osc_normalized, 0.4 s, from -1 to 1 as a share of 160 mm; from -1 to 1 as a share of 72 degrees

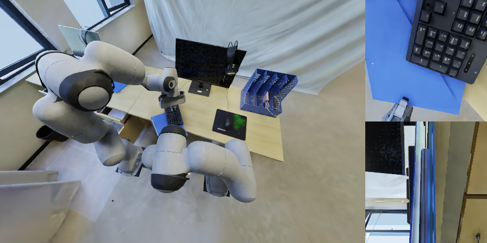R 170 53 7, 95 31 0, 0 0 -100, 13. L 352 75 201, -46 -11 -88, 61 -76 -22, 0. Camera -90 -80 867, 46 9 -88, 19 -98 0

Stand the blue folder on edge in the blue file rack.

[-0.003, 0.000, 0.000, 0.000, 0.000, 0.000, 1.00, 0.000, 0.000, 0.000, 0.000, 0.000, 0.000, 1.00]
